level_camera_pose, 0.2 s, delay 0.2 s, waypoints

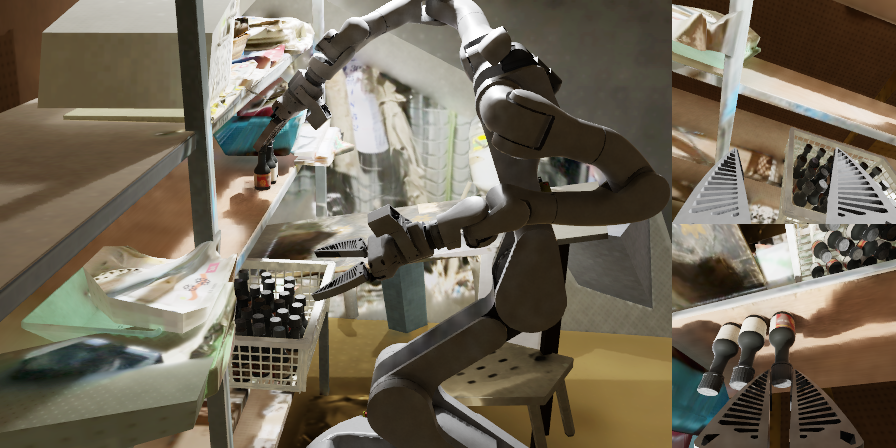R -200 527 2064, -60 77 22, -35 0 -94, 26. L -35 650 1481, -91 39 14, 2 -31 95, 119. Camera 652, 0 34 94, 100 0 0
R450632766440577522465500406026 L491662620409539514502469595119

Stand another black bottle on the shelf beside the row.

R450632766440577522467500406038
